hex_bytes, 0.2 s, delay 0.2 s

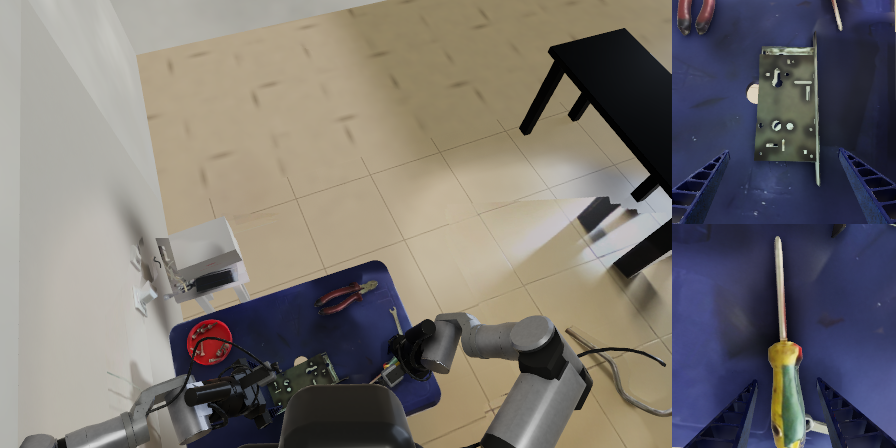R 163 1270 274, -30 95 0, -61 -19 77, 55. L -169 1189 192, 52 81 28, 47 0 -88, 103. Camera 1295, 0 87 49, 100 0 0

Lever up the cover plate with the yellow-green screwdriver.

8178137F87F0800803FFF80080080080080080000F
